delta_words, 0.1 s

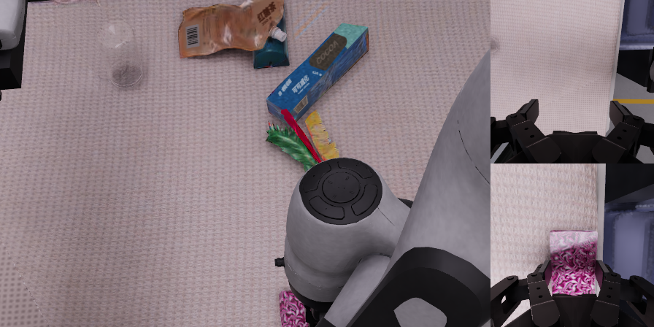R 89 792 223, 2 100 -3, 6 -3 -100, 53. L -247 493 303, -1 100 2, 11 2 -99, 85. Camera 815, 0 87 48, 100 0 0

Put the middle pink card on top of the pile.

R right 0 tipaway 0 close 27
